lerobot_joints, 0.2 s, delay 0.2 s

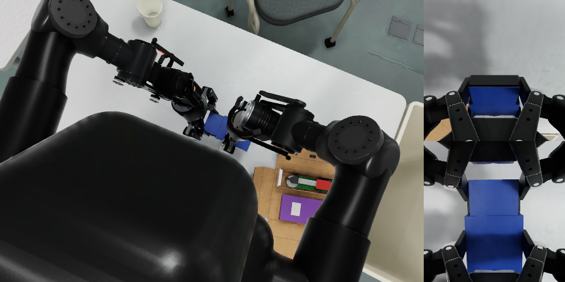R joints 85 -1 -29 79 80 -34 -9, 276 -20 112, -1 21 -98, 100 4 0, 71. L joints -85 10 28 -90 103 -26 -4, 273 39 109, 2 -39 -92, 100 5 0, 65. Camera 89 -55 1047, 15 7 -99, 44 -90 0
{"right_j1.pos": 85.4, "right_j2.pos": -0.7, "right_j3.pos": -28.5, "right_j4.pos": 78.9, "right_j5.pos": 80.1, "right_j6.pos": -33.6, "right_j7.pos": -8.8, "right_grip.pos": 81, "left_j1.pos": -85.2, "left_j2.pos": 10.5, "left_j3.pos": 27.5, "left_j4.pos": -90.5, "left_j5.pos": 102.5, "left_j6.pos": -25.8, "left_j7.pos": -4.3, "left_grip.pos": 74}

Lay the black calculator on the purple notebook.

{"right_j1.pos": 85.4, "right_j2.pos": -0.6, "right_j3.pos": -28.5, "right_j4.pos": 78.8, "right_j5.pos": 80.1, "right_j6.pos": -33.6, "right_j7.pos": -8.9, "right_grip.pos": 64, "left_j1.pos": -85.2, "left_j2.pos": 10.5, "left_j3.pos": 27.5, "left_j4.pos": -90.5, "left_j5.pos": 102.5, "left_j6.pos": -25.8, "left_j7.pos": -4.4, "left_grip.pos": 100}
